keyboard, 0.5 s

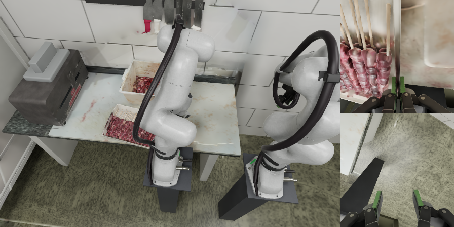R 645 903 712, 0 100 -1, 92 0 39, 56. L -12 1140 647, -32 92 -22, 94 27 -23, 8. Camera 1189, 0 81 58, 100 -1 0

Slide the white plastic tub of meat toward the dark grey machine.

L> d17 r2 s1 k1 q1 j1 x8
